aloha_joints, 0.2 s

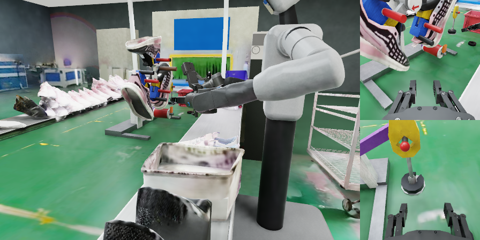R joints 5 34 -13 -108 54 36 -37, 544 -316 83, 86 -13 -49, -16 -99 -2, 57. L joints 15 73 11 -109 -61 -13 -27, 433 203 164, 64 -75 -14, -76 -65 0, 27. Camera 146 1144 328, 27 -93 -25, -96 -28 1
[0.264, 1.278, 0.200, -1.894, -1.068, -0.223, -0.474, 0.37, 0.089, 0.602, -0.219, -1.887, 0.938, 0.633, -0.649, 0.79]

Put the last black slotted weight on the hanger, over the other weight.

[0.264, 1.278, 0.200, -1.894, -1.068, -0.223, -0.474, 0.37, -0.118, 0.698, -0.093, -1.941, 0.950, 0.579, -0.535, 0.88]
